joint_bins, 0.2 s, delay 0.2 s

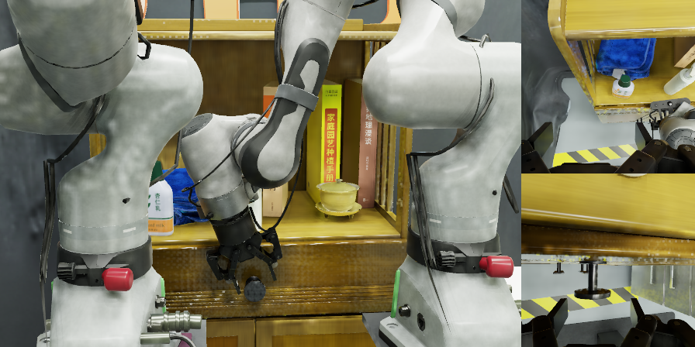R joints 1 39 34 -132 -77 136 97, 386 4 -68, 20 -32 -93, 1 -94 33, 70. L joints 4 -64 5 -161 1 126 9, 351 274 391, 49 0 -87, -5 -100 -2, 88. Camera -813 103 416, 97 -9 -22, -9 -100 0

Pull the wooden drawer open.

129 131 126 130 126 128 129 203 128 128 128 128 128 128 128 255
